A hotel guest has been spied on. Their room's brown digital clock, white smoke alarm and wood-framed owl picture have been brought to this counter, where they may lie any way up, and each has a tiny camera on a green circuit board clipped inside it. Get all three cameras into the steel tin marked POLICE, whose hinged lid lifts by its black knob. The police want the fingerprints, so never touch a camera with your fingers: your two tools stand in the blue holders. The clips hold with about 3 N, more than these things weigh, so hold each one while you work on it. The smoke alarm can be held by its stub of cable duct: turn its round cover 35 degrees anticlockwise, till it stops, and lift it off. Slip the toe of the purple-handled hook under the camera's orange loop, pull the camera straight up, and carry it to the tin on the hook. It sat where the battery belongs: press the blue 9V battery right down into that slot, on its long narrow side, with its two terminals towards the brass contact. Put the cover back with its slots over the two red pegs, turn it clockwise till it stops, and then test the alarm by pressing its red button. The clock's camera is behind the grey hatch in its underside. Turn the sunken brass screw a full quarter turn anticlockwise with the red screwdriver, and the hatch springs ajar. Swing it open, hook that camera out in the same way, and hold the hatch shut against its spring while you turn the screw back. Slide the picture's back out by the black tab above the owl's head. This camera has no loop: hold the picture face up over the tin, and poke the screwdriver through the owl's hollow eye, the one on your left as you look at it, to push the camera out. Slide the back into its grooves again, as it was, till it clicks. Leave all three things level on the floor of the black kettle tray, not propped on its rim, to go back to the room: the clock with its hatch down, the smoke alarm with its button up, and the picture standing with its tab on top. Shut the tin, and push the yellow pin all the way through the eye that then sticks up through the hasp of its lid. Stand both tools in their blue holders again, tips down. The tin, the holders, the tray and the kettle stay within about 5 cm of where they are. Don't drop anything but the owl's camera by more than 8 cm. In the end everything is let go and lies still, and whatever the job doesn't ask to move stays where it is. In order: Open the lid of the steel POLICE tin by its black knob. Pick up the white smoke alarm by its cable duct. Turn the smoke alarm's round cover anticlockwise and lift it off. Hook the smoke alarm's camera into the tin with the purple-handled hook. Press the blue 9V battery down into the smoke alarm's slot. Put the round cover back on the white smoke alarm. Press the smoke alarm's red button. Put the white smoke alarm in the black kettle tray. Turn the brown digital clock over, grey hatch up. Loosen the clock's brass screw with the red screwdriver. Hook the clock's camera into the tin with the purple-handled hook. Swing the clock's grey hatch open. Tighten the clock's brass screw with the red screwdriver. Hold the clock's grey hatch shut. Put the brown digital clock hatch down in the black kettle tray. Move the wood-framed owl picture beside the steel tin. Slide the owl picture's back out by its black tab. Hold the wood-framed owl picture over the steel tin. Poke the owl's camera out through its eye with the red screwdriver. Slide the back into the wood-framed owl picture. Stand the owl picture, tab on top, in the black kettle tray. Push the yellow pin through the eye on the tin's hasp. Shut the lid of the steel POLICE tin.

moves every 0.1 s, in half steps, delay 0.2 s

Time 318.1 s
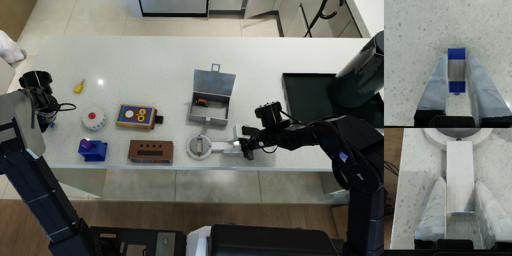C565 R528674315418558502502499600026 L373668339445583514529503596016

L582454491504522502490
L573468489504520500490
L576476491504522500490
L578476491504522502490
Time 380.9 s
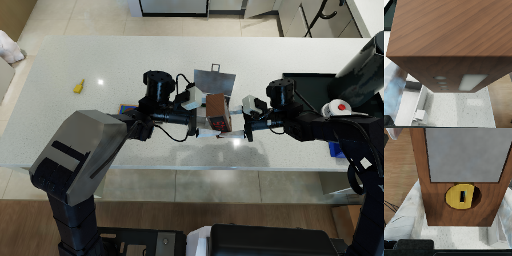C565 R521643321404529502502502600063 L518631321597522497497501400091

L476492501
L480494501
L482494501
L482494503
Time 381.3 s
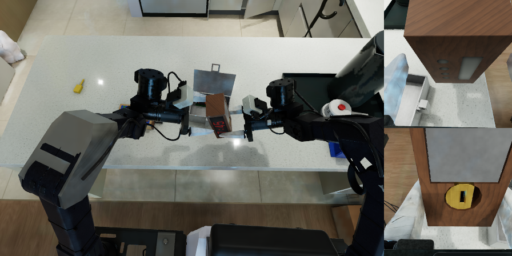C565 R521643321404529502502501600063 L513630321598522497497501400091

L480494503
L484494503
L492494502
L496494500
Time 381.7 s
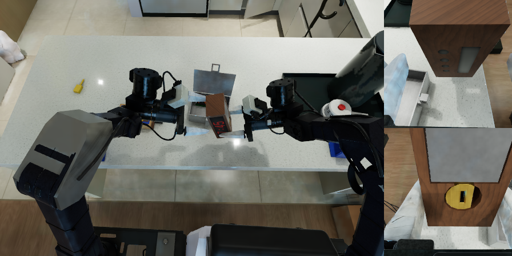C565 R521643321404529502502501600063 L510630322597522498497500400091

L498496500
L498496500
L498496500
L498496500
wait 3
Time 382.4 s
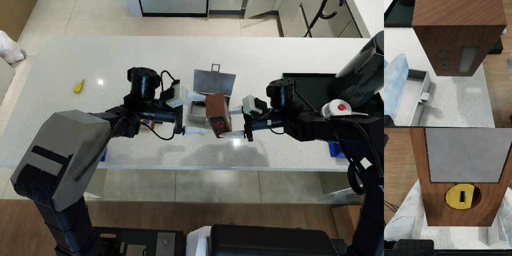C565 R521643321404529502502501600063 L510629322598522498497501400091

hold
R525482486499502488490
R552466473499502478490
R566450470500502472490
R565450474502502470490
R543468479499502478490
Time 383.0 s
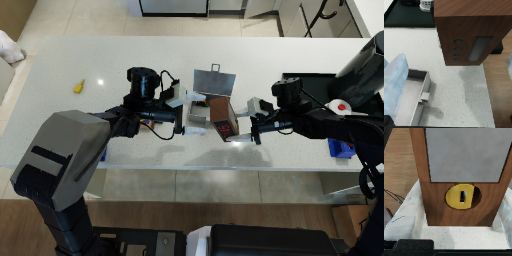C565 R527640317408539501502502600062 L510629322598522498498501400091

R533482482499500476490
R535496480498498466490
R535500480498500462490
R529500484500500464490
